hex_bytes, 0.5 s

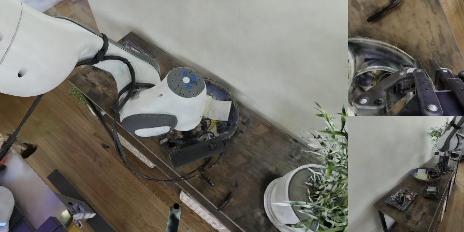R 24 677 240, 1 100 0, -94 1 -34, 16. Camera 728, 0 89 45, 100 -1 0

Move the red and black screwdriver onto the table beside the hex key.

7FE7FB7FD800800800D21
